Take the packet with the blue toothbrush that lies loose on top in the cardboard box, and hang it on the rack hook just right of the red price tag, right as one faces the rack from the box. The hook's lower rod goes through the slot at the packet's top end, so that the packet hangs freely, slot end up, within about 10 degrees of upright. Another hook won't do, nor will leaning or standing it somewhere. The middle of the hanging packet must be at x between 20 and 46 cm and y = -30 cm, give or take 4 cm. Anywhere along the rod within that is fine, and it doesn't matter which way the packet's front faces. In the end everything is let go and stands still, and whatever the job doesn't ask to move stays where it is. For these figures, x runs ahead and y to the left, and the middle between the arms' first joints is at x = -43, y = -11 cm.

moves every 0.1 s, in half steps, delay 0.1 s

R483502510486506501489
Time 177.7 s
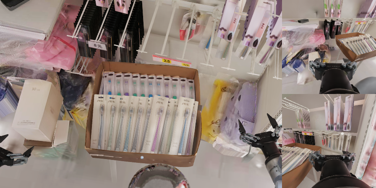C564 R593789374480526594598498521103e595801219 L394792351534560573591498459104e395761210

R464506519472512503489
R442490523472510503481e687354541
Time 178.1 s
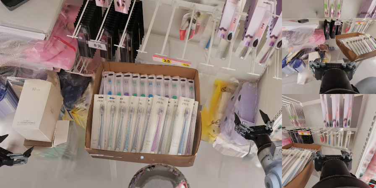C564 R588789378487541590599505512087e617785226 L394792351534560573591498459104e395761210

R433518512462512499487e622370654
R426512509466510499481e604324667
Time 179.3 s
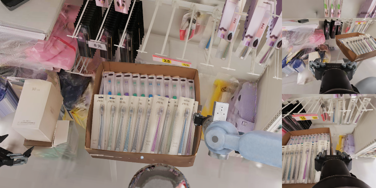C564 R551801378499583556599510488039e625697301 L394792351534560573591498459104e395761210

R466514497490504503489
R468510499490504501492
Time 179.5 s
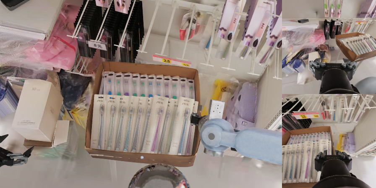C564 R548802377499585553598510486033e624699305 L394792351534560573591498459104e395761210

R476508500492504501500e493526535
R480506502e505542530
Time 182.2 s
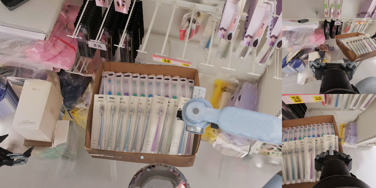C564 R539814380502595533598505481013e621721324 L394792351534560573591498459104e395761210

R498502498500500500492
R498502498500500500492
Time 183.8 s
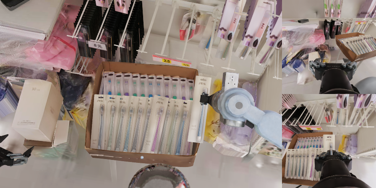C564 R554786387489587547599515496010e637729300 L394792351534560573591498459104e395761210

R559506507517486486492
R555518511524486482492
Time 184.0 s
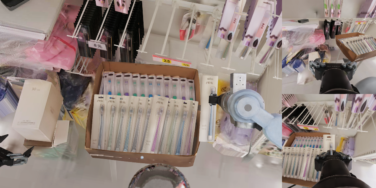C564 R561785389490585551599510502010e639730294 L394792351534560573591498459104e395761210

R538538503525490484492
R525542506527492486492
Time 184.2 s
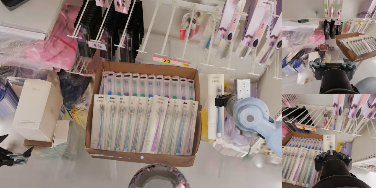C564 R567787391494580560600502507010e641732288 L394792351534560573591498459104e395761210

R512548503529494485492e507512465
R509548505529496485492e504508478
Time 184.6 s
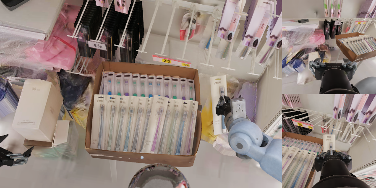C564 R570794395500564577599489509010e643736282 L394792351534560573591498459104e395761210

R491540531527496488492
R484530540525496490492
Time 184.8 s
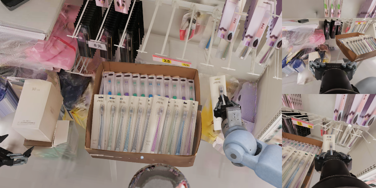C564 R570798398502554584598483509010e642737284 L394792351534560573591498459104e395761210

R495520531516500495492
R496514524510500497492
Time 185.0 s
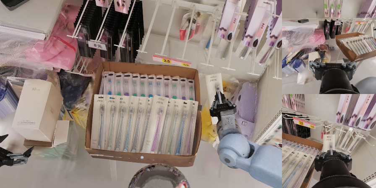C564 R568800401502546589597479508010e641739289 L394792351534560573591498459104e395761210

R495502531512500497492
R494506527510500497492
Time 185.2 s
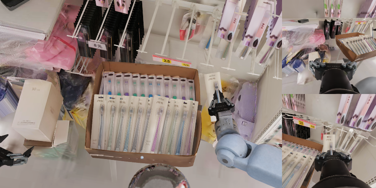C564 R567800404502543590597478508010e640740292 L394792351534560573591498459104e395761210

R496504522508502497492
R497504516506502497492
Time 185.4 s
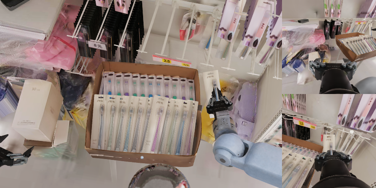C564 R566801407503539592597477507010e639741295 L394792351534560573591498459104e395761210

R497500516508500497492
R499502516506500497492e492490521
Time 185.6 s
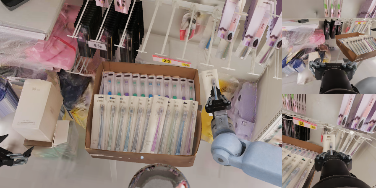C564 R566801408503537593597476506010e638741298 L394792351534560573591498459104e395761210

R499502514506500497492e490488523
R499494516508500497492
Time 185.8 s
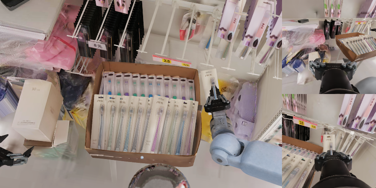C564 R565802409503535593597475506010e638741300 L394792351534560573591498459104e395761210

R501498512
R501498506
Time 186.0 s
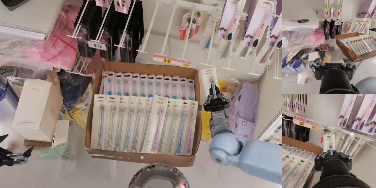C564 R565801411503533594596474506010e637740301 L394792351534560573591498459104e395761210

hold
hold
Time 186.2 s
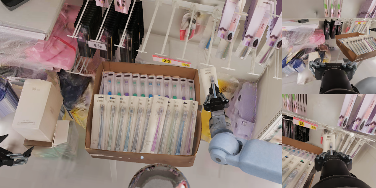C564 R565801411503533594596474506010e637740302 L394792351534560573591498459104e395761210

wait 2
R501494506
R499490508
R497486510
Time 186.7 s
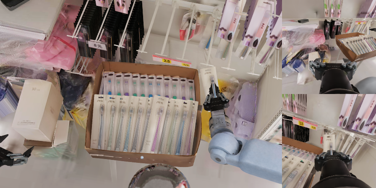C564 R565801411503533594596474505010e637740302 L394792351534560573591498459104e395761210

R497484510
R497486510
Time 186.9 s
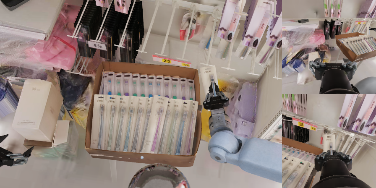C564 R564800412504533594596474505010e636740302 L394792351534560573591498459104e395761210

R497486512
R497486512
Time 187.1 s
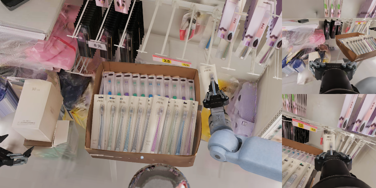C564 R564799413504533594596474505010e636740303 L394792351534560573591498459104e395761210

R497488512
R499494512
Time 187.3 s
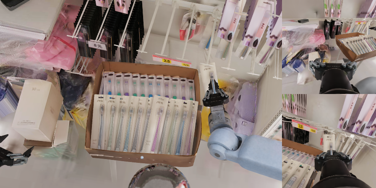C564 R564798414504533594596474505010e636739303 L394792351534560573591498459104e395761210

R501498514
R501500514
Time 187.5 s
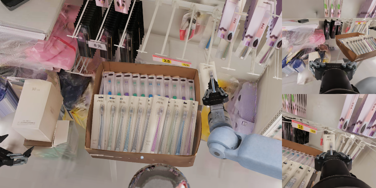C564 R564798415503533594596474506010e636739304 L394792351534560573591498459104e395761210

R501504514
R503506512
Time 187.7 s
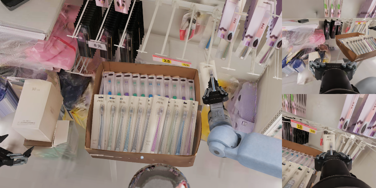C564 R564798416503533594596474506010e635739305 L394792351534560573591498459104e395761210

R505508510
R503508510
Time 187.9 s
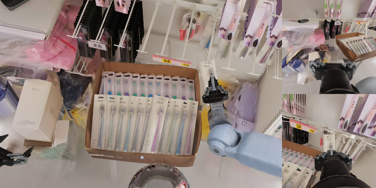C564 R564799418504533594596474505010e635739305 L394792351534560573591498459104e395761210

R503510510
R503510510
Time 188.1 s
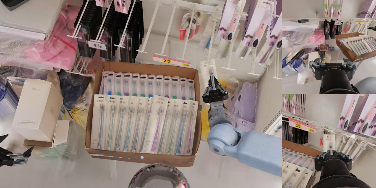C564 R564800419504533594596474505010e635740306 L394792351534560573591498459104e395761210

R503506512
R503502514
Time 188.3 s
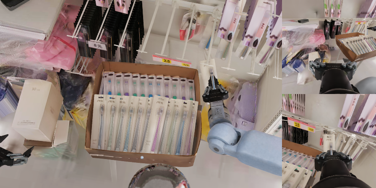C564 R565801419504533594596474505010e635740307 L394792351534560573591498459104e395761210

R503500514
R503498508
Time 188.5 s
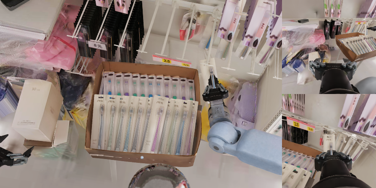C564 R565801421503533594596474506010e634740307 L394792351534560573591498459104e395761210

hold
hold
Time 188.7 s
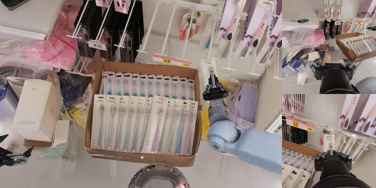C564 R565801421503533594596474506010e634740307 L394792351534560573591498459104e395761210

hold
R504500524504500502492
R510504545506500503492
R513508555511500505492
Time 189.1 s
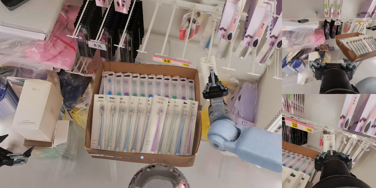C564 R565801424503531595597475505010e634740308 L394792351534560573591498459104e395761210

R513508559513500507492
R509508535506500503492
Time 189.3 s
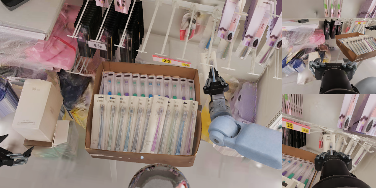C564 R566801430501527596597477505010e632742310 L394792351534560573591498459104e395761210

R509508531509502507492
R501506536511500513492e484502526
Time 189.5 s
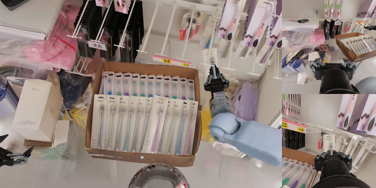C564 R567802434501525597598479504010e631743312 L394792351534560573591498459104e395761210

R505510534509500511492e482498528
R506502520506500503492
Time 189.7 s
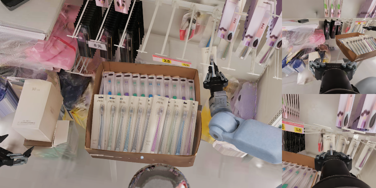C564 R566803437500521598599484504010e630743315 L394792351534560573591498459104e395761210

R503504516507500505492
R498504518509500511492
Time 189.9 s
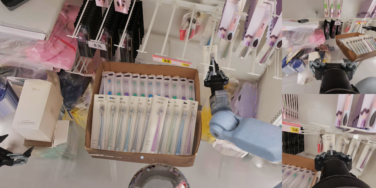C564 R567803439499518598599486503010e629743316 L394792351534560573591498459104e395761210

R500508518507500509492
R497506516507500507492e486498521
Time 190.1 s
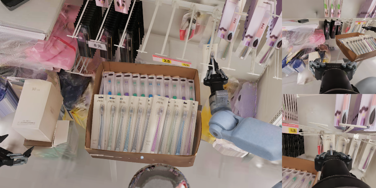C564 R566803441499515599599490503010e628745317 L394792351534560573591498459104e395761210

R499504512505500508492e486492521
R499504512505500506492
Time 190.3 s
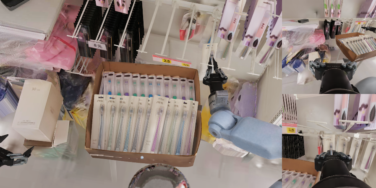C564 R566804442498513599600494503010e627745319 L394792351534560573591498459104e395761210

R501502514507502507492
R497508510507502507492
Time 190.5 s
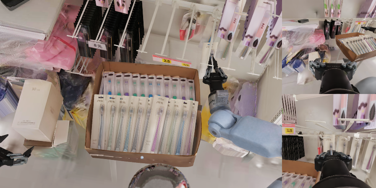C564 R566804444498511599600496502010e625745321 L394792351534560573591498459104e395761210

R499506506
hold
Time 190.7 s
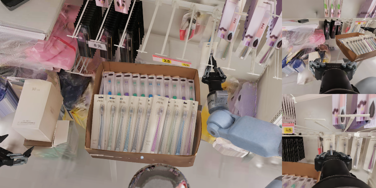C564 R566805445498509600600498502010e625746322 L394792351534560573591498459104e395761210

hold
hold
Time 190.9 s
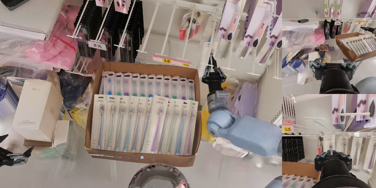C564 R566805445499509600600499502010e624747322 L394792351534560573591498459104e395761210

hold
R500500500500500500520
R500500500500500500520
R500500500500500500515
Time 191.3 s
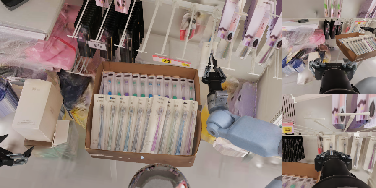C564 R566805445499509600600499502018e624747322 L394792351534560573591498459104e395761210

hold
hold
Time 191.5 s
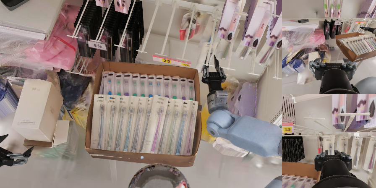C564 R566805445499509600600499502028e624747322 L394792351534560573591498459104e395761210

hold
hold
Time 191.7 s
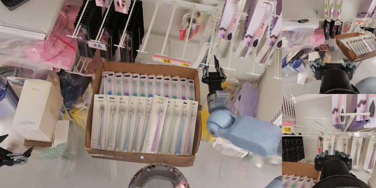C564 R566805445499509600600499502028e624747322 L394792351534560573591498459104e395761210

R503498470
R505494439
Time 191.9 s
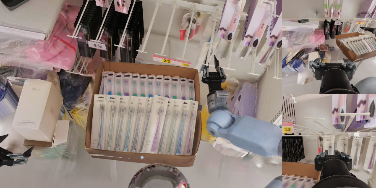C564 R566804444499508600600498501028e625747321 L394792351534560573591498459104e395761210

R502498436
R499494448
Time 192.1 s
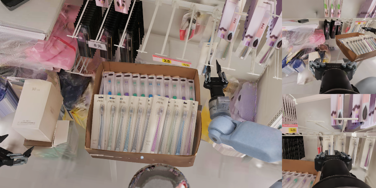C564 R567804438499509600600498501028e627746318 L394792351534560573591498459104e395761210

R506494457
R509494463
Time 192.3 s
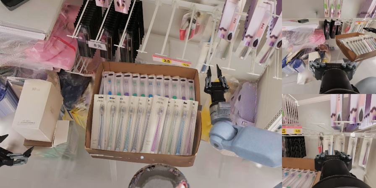C564 R567804433499509600600498501028e629745315 L394792351534560573591498459104e395761210

R505496471
R504496478
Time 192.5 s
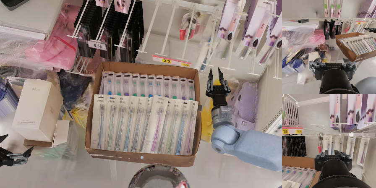C564 R568804429499509600600498501028e631745313 L394792351534560573591498459104e395761210

R504496482
R505496484
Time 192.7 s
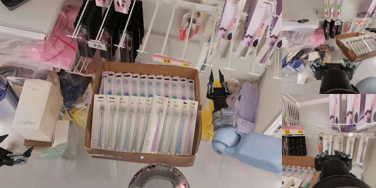C564 R569804427499509600600498502028e632745311 L394792351534560573591498459104e395761210

R503496486
R503496486
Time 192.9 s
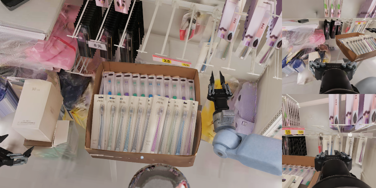C564 R569803426499509600600498502028e633745310 L394792351534560573591498459104e395761210

R503496486
R503496490
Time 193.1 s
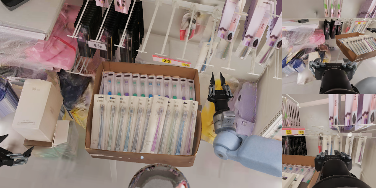C564 R570803424499509600600498502028e633744309 L394792351534560573591498459104e395761210

R502496496
hold
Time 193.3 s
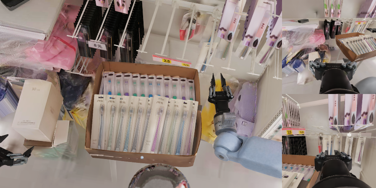C564 R570803423499509600600498502028e633744308 L394792351534560573591498459104e395761210

hold
hold
hold
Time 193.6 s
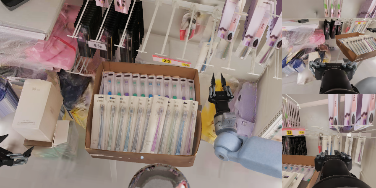C564 R570803423499509600600499502028e634744308 L394792351534560573591498459104e395761210

hold
hold
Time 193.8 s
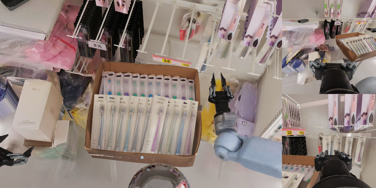C564 R570803423499509600600499502028e634744308 L394792351534560573591498459104e395761210

hold
hold
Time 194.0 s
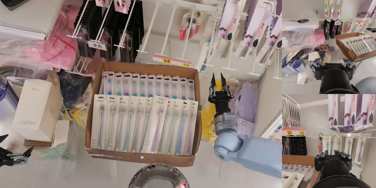C564 R570803423499509600600499502028e634744308 L394792351534560573591498459104e395761210

hold
hold
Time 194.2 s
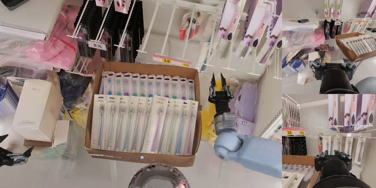C564 R570803423499509600600499502028e634744308 L394792351534560573591498459104e395761210

hold
hold
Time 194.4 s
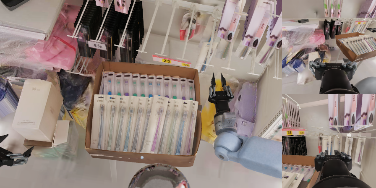C564 R570803423499509600600499502028e634744308 L394792351534560573591498459104e395761210

hold
hold
